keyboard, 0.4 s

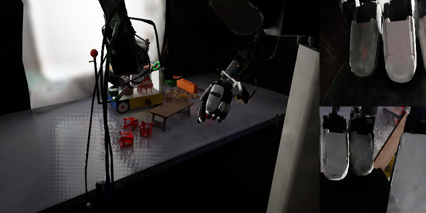R 143 333 737, -75 6 -66, 26 -89 -38, 34, tips 41 100 68, 43 40 74, 27 74 5, 41 73 -7, 56 69 -19. L -78 229 797, 38 80 46, 1 -50 87, 40, tips 34 -106 75, 36 -41 78, 19 -74 13, 33 -75 -3, 47 -74 -14. Camera 412, 0 38 92, 100 0 0

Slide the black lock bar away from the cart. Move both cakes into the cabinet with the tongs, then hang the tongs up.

R> a23 w8 k5 e15 l4 z6 L> a32 f3 w2 q11 l13 x2
